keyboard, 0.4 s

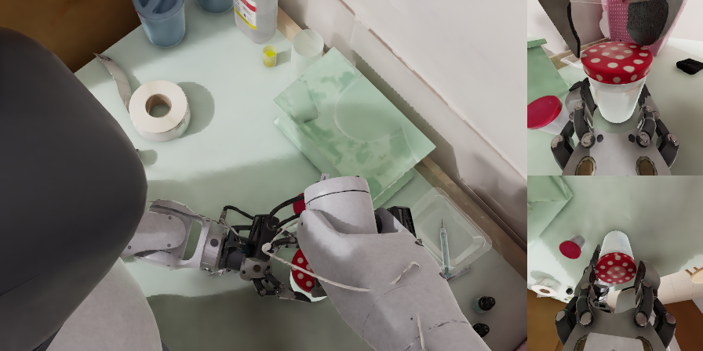R 93 981 172, 2 100 0, 16 -1 -99, 73. L 78 1047 170, 97 5 -24, -24 0 -97, 76. Camera 1105, 0 95 30, 100 0 0

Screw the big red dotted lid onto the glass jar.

R> a2 w1 j1 z16 L> f1 z22
